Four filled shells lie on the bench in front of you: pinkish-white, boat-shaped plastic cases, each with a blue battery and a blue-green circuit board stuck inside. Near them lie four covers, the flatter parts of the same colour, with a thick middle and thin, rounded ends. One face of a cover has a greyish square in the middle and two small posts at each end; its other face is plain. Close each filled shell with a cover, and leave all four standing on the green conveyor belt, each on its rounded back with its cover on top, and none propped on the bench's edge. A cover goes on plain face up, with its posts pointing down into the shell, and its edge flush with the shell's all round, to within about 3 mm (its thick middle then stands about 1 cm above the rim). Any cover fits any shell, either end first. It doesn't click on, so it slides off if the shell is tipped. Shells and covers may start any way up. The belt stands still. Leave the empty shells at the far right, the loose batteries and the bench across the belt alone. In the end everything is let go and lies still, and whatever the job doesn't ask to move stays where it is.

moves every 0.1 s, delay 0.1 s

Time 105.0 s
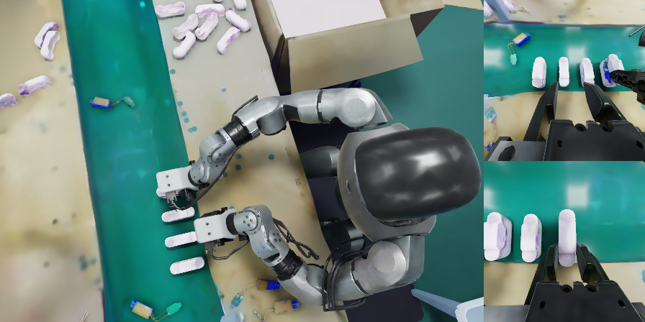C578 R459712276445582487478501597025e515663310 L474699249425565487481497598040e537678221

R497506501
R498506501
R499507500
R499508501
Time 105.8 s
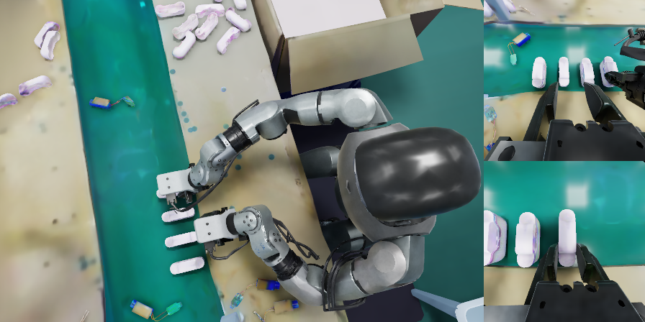C578 R458715275445582487478501598025e515663308 L474699249425565487481497598040e537678221

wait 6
R499500501
R499500502
R499500502
hold
hold
hold
hold
hold
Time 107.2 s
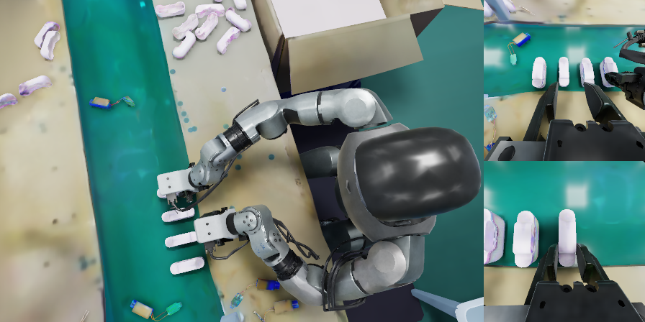C578 R458716276444582487478500598025e515664308 L474699249425565487481497598040e537678221

hold
R500499500500500500516
R500499500500500500516
R500499500500500500513
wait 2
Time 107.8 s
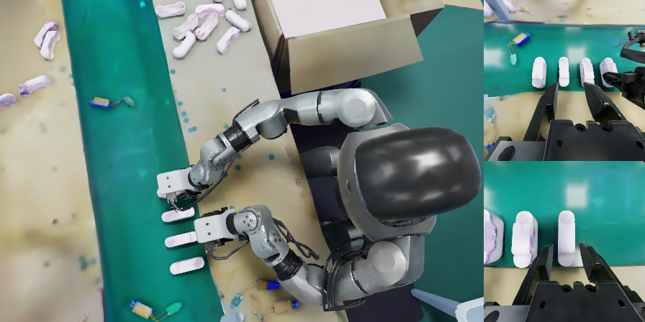C578 R458716276444582488478500598039e515663308 L474699249425565487481497598040e537678221

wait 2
R500492500
R500485500
R503479500
R506477501
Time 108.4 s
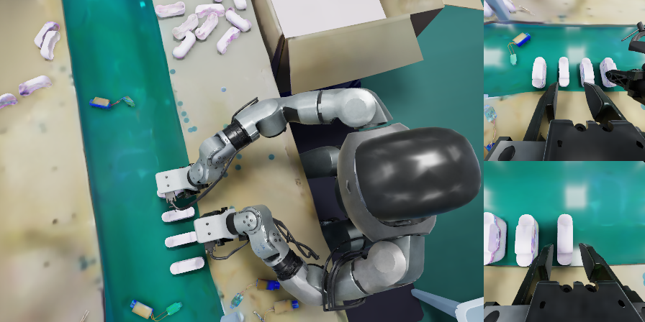C578 R457712277444582488478499598039e515663310 L474699249425565487481497598040e537678221

R510478510
R512483517
R512486518
R509489510
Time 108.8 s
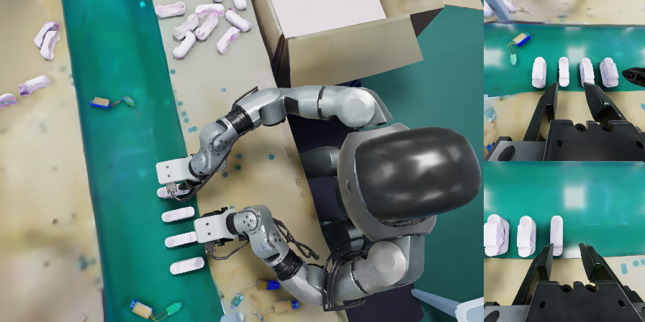C578 R460705282444582489478498598039e516662316 L474699249425565487481497598040e537678221

R508493508
R507495508
R506496509
R505497507
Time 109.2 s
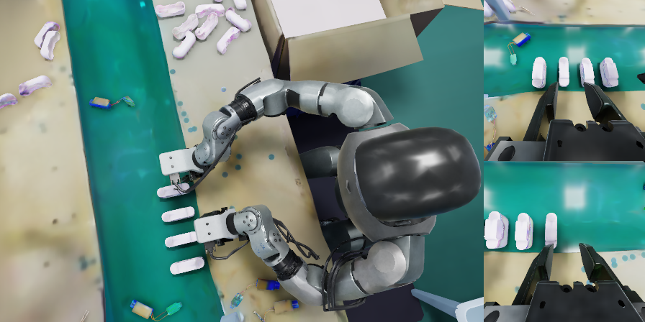C578 R462702286444582488478499597039e517662321 L474699249425565487481497598040e537678221

R504498507e504506502
R504498506e504507501
R502497508
R502497507
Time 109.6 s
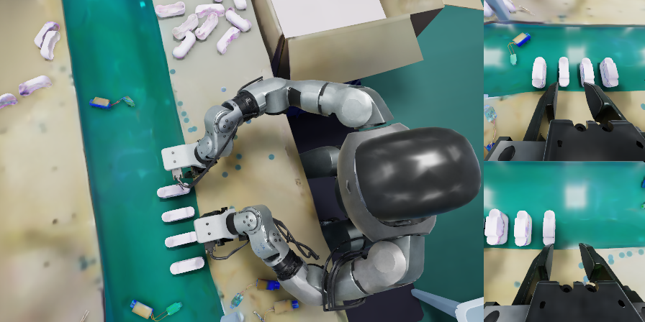C578 R463701288444582487477500597039e518663322 L474699249425565487481497598040e537678221

R502499507
R502500504
R502501502
R502501501
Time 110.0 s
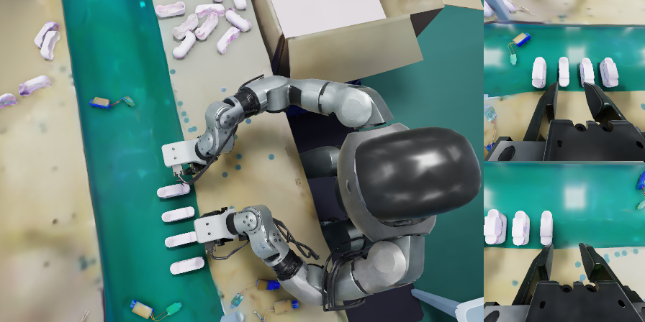C578 R463700289444582487477499597039e519663323 L474699249425565487481497598040e537678221

R502501501
R501502501
R501502501
R501502501
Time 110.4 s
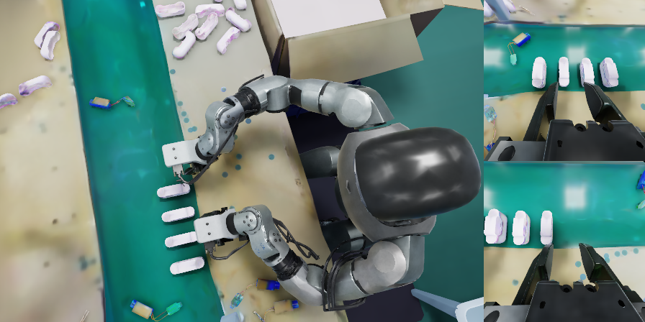C578 R464700289444582487477500597039e519663324 L474699249425565487481497598040e537678221

hold
hold
hold
hold
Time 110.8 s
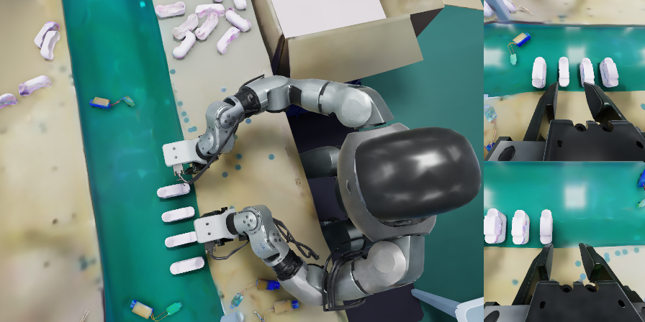C578 R464700290444582487478500597039e519663324 L474699249425565487481497598040e537678221

hold
hold
hold
hold
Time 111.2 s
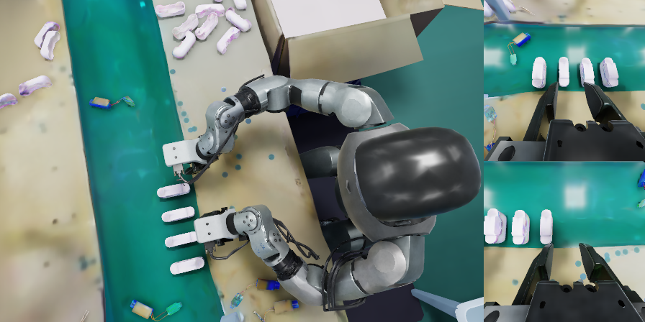C578 R464700290444582487478500597039e519663324 L474699249425565487481497598040e537678221

hold
hold
hold
hold
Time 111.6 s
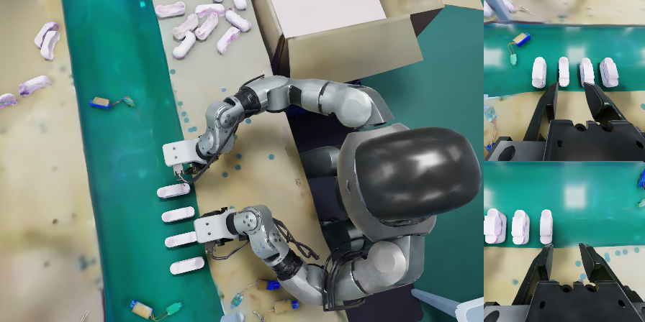C578 R464700290444582487478500597039e519663324 L474699249425565487481497598040e537678221

hold
hold
hold
hold
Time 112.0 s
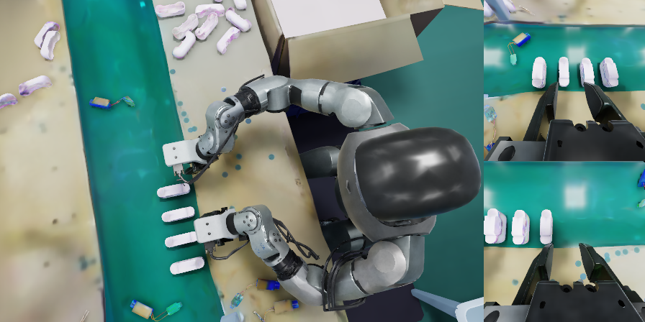C578 R464700290444582487478500598039e519663324 L474699249425565487481497598040e537678221

done
